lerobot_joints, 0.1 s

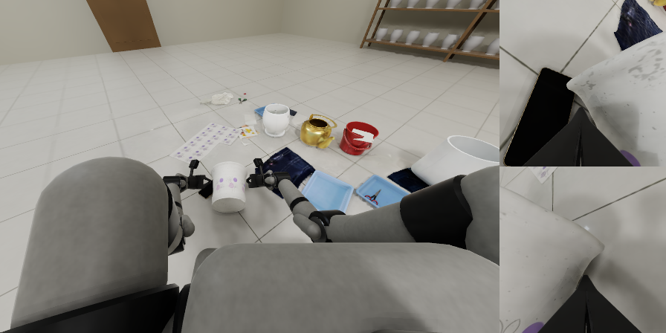R joints -7 -15 -6 -59 -3 32 -28, 595 74 81, 46 65 -60, 44 -76 -48, 0. L joints -11 10 21 -61 -8 29 -62, 588 275 87, 54 -59 -60, -36 -81 47, 0. Torso joints 11. Base. Camera 63 61 742, 69 0 -72, 0 -100 0
{"right_j1.pos": -6.8, "right_j2.pos": -14.8, "right_j3.pos": -6.3, "right_j4.pos": -59.4, "right_j5.pos": -2.8, "right_j6.pos": 31.6, "right_j7.pos": -27.8, "right_grip.pos": 0, "left_j1.pos": -11.1, "left_j2.pos": 10.4, "left_j3.pos": 20.8, "left_j4.pos": -60.9, "left_j5.pos": -8.3, "left_j6.pos": 29.2, "left_j7.pos": -61.6, "left_grip.pos": 0, "t1.pos": 10.6, "forward.pos": 0.0, "left.pos": 0.0, "turn_left.pos": 0.0}

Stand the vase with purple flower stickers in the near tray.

{"right_j1.pos": -6.9, "right_j2.pos": -15.5, "right_j3.pos": -6.2, "right_j4.pos": -58.7, "right_j5.pos": -3.2, "right_j6.pos": 31.3, "right_j7.pos": -27.2, "right_grip.pos": 0, "left_j1.pos": -10.1, "left_j2.pos": 9.9, "left_j3.pos": 20.4, "left_j4.pos": -63.0, "left_j5.pos": -8.3, "left_j6.pos": 30.3, "left_j7.pos": -61.1, "left_grip.pos": 0, "t1.pos": 10.6, "forward.pos": 0.0, "left.pos": -0.3, "turn_left.pos": 0.0}
